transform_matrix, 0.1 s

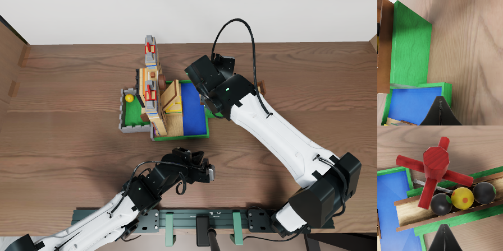R 397 -57 225, 61 -20 -77, -20 -97 10, 0. L 206 10 142, 56 -65 -51, -74 -11 -67, 0. Camera 60 37 806, 34 2 -94, 0 -100 -2
right matrix: 0.768 -0.200 0.609 0.397 -0.094 -0.975 -0.202 -0.057 0.634 0.097 -0.767 0.225; gripper: 0.000
left matrix: -0.378 -0.736 0.562 0.206 -0.748 -0.114 -0.654 0.010 0.545 -0.667 -0.507 0.142; gripper: 0.000

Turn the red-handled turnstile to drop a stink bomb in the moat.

right matrix: 0.770 -0.199 0.606 0.396 -0.091 -0.975 -0.204 -0.058 0.631 0.101 -0.769 0.221
